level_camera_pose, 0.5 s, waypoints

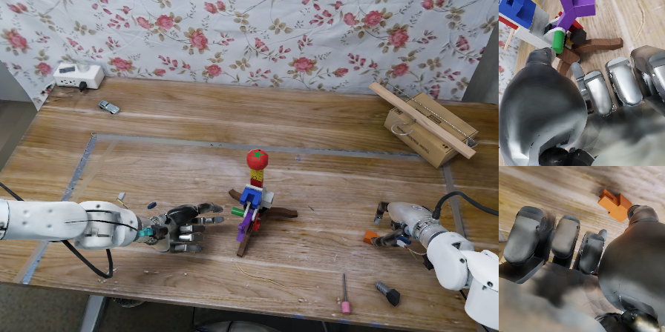R 307 845 435, -46 87 19, -36 1 -93, 40, tips 28 -134 247, 29 -184 246, 29 -143 144, 51 -138 138, 63 -148 117. L -69 798 453, 99 0 16, 0 100 1, 32, tips -44 149 230, -42 190 229, -14 157 133, 6 159 130, 23 168 117. Camera 891, 0 80 60, 100 0 0
R577711359454587519464501407040t500500500i500500500m500500500r500500500l500500500 L483699363599500516500600501032t500500500i500500500m500500500r500500500l500500500

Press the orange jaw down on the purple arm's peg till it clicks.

R574719359454587518463500407029t501496499i501502499 L483699363599500516500600502034
